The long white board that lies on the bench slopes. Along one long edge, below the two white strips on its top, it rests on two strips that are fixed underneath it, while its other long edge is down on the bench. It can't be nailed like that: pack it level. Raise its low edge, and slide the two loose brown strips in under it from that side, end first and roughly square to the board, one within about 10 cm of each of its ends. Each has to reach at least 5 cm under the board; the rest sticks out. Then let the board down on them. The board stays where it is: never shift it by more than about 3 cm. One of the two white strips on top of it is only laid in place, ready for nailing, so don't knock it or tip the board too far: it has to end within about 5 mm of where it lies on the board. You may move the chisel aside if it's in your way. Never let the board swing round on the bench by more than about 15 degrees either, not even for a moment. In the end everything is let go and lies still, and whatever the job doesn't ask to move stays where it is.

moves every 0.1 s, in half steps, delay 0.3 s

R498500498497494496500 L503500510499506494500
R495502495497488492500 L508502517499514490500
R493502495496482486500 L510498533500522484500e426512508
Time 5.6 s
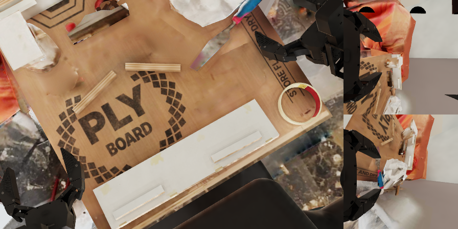C580 R553718346443557559570496572108e612708235 L431721274466523591594500535108e487699136

R490504489494476483500 L514502543497528478500e410518518
R488502489493472481500 L514504545493528479500
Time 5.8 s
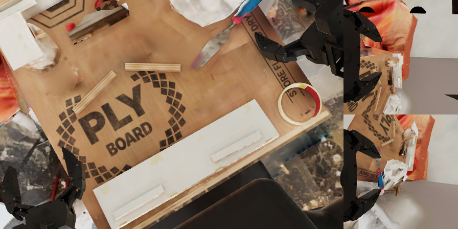C580 R552718345442560554565495576108e615707239 L433722277474526593596493529108e482700137

R488502489491472481500 L512502545489524475500
R488504489491474481500 L512500543485522476500
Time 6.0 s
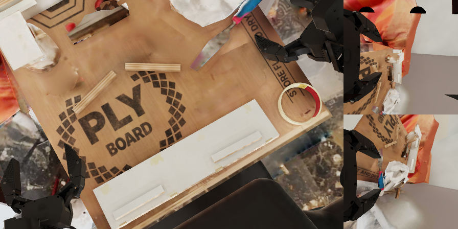C580 R551719343441565547557493582108e620704245 L436722281487529595597485518108e474702139

R491502491493474481500 L510498541481520478500
R490504489491472481500e543444577 L509500539477520481500
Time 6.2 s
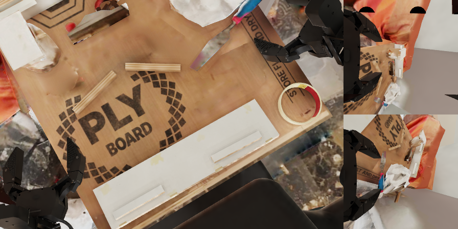C580 R550719342441571539549492587108e625700253 L438724285498535594596475511108e466705144

R492504489491474481500e537440578 L507498539476522483500
R495504491491474481500 L507498537476524489500
